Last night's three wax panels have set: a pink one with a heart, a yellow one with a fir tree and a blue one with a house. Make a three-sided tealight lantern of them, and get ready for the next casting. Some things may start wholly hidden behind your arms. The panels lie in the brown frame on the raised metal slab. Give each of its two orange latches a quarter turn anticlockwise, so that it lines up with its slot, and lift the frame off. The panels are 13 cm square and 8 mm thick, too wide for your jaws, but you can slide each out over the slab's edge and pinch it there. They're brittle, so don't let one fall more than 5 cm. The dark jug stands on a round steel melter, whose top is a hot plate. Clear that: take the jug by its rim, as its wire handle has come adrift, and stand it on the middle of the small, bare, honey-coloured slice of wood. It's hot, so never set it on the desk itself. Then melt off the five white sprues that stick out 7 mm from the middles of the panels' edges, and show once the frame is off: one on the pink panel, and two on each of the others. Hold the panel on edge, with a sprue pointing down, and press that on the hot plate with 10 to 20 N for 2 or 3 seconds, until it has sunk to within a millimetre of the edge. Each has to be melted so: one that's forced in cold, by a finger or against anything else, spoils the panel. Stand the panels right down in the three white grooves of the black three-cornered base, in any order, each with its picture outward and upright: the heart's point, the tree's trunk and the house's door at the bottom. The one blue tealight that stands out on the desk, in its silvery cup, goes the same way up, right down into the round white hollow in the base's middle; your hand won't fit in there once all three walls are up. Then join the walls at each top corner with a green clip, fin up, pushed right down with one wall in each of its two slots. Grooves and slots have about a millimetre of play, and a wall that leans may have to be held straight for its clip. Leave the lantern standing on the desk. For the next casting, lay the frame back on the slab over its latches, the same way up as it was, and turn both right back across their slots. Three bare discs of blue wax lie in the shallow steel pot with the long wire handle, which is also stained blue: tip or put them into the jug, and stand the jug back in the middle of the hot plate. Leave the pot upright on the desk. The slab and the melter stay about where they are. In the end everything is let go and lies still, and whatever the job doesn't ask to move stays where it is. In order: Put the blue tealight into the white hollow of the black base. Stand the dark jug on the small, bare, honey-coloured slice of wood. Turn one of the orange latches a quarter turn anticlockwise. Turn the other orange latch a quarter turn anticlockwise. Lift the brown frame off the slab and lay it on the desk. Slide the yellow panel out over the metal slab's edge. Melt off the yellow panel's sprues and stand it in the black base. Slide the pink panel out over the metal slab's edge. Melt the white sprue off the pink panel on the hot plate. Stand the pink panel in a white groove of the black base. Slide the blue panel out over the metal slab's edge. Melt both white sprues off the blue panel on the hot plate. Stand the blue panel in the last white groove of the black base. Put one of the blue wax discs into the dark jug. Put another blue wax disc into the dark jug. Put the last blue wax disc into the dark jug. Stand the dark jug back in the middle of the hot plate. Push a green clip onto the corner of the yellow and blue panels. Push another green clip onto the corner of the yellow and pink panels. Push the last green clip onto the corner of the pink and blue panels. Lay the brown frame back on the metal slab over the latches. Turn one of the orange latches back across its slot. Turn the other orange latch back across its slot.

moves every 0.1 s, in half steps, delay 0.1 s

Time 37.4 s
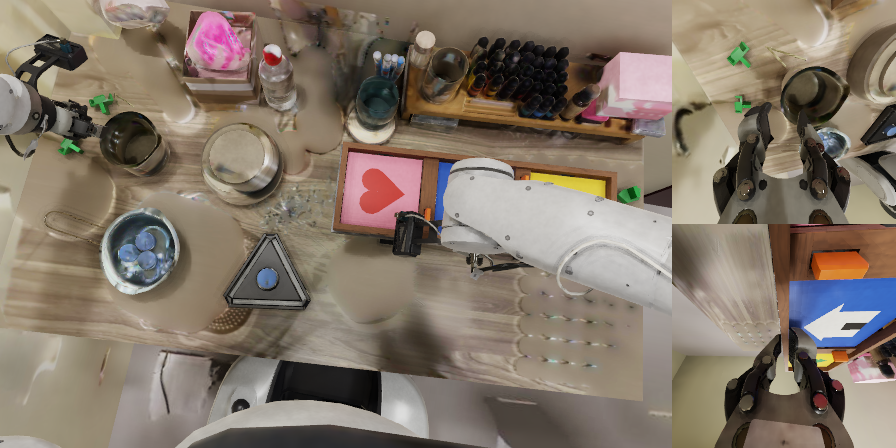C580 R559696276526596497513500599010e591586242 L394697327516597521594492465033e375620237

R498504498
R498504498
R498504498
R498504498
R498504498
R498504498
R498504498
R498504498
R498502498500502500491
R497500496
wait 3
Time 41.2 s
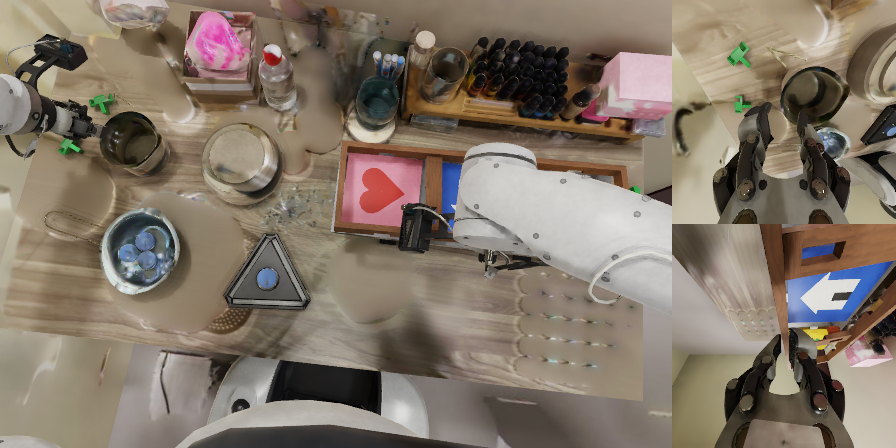C580 R559680274527596497515499599010e594576235 L394697327516597521594492465033e375620237

R509464397500496500491e532454443
R511472388e533458439
R511506386
R510538392498498500491
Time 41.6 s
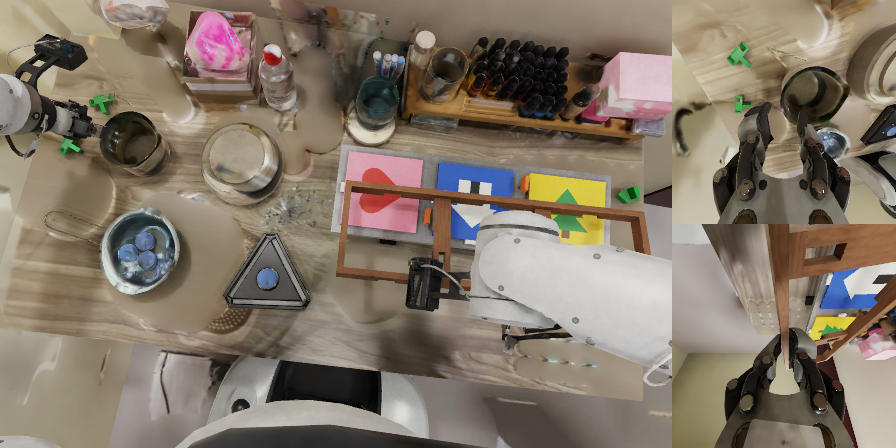C580 R560674254527596498513499599009e600570226 L394697327516597521593492465033e375620237

R508572401
R506594413496496501491
R506604415
R506604413494498501491
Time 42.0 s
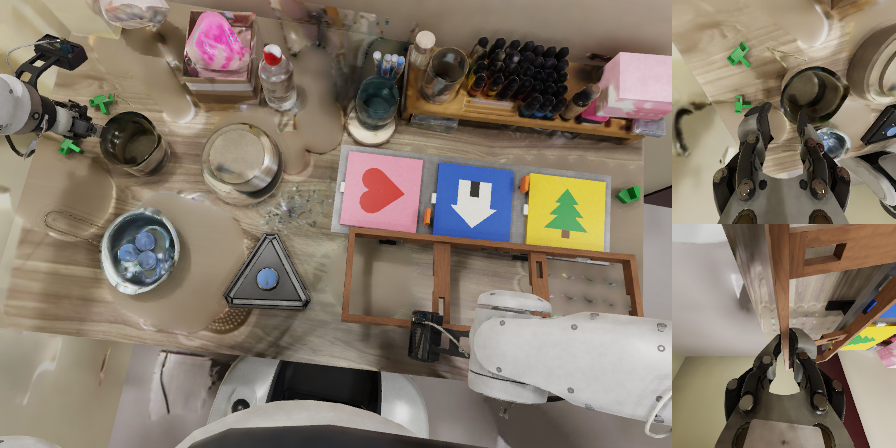C580 R562688238527596500512497599009e603576227 L394697327516597521593492465033e375620237

R506606411492498500491
R506604413492498500491
R505594438494496499491e490594534
R502582459494498499491e494586522
